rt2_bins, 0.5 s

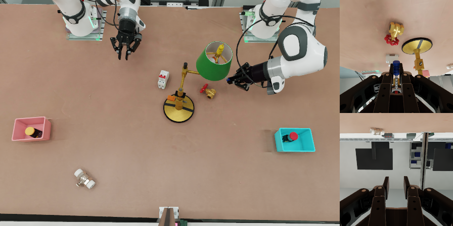R 328 -215 213, 99 -6 -12, 6 100 0, 29. L 422 270 176, -12 -70 -71, 98 -19 3, 14. Camera 889 6 1027, -34 -1 -94, -1 100 0

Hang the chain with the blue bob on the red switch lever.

0 128 128 128 128 128 128 171 124 106 114 46 143 123 254
